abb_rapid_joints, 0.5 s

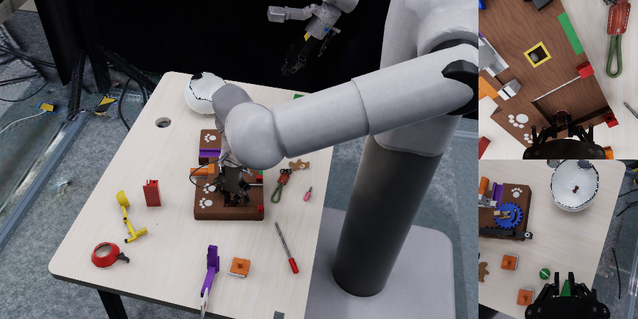R joints 21 86 -67 -124 82 20 -22, 310 -302 151, 47 17 -87, 34 -94 0, 16. L joints -72 21 116 -81 -18 46 -45, 369 112 35, 2 9 -100, -96 26 0, 16. Camera 167 853 984, 17 -67 -72, -97 -24 0
T_ROB_R: MoveAbsJ [20.6,86.2,-67.0,-123.5,81.6,20.3,-22.2], vmax, fine, tool0;
T_ROB_R: g_MoveTo 15.6;
T_ROB_L: MoveAbsJ [-71.6,21.5,116.4,-81.1,-17.8,45.9,-45.4], vmax, fine, tool0;
T_ROB_L: g_MoveTo 15.7;

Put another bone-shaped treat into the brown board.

T_ROB_R: g_MoveTo 14.3;
T_ROB_L: MoveAbsJ [-71.0,21.7,116.2,-80.9,-17.8,45.4,-44.8], vmax, fine, tool0;
T_ROB_L: g_MoveTo 0.0;
